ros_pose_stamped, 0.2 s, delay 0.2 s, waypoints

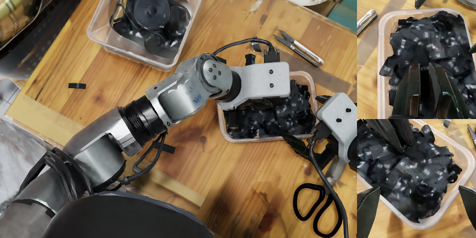R 315 -168 50, 39 65 -65, 86 -51 0, 82. L 328 -102 53, 16 -70 -70, -97 -23 0, 9. Camera 115 -4 723, 21 6 -98, 26 -97 0
right_pose: {position: {x: 0.3153, y: -0.1681, z: 0.0500}, orientation: {x: -0.788, y: -0.452, z: -0.364, w: 0.205}}
right_gripper: {position: 0.0818}
left_pose: {position: {x: 0.3276, y: -0.1024, z: 0.0534}, orientation: {x: 0.722, y: -0.573, z: 0.303, w: 0.243}}
left_gripper: {position: 0.0094}

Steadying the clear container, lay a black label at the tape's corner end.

right_pose: {position: {x: 0.3132, y: -0.1671, z: 0.0451}, orientation: {x: -0.793, y: -0.449, z: -0.355, w: 0.208}}
left_pose: {position: {x: 0.3253, y: -0.1018, z: 0.0485}, orientation: {x: 0.721, y: -0.576, z: 0.298, w: 0.244}}
left_gripper: {position: 0.0000}
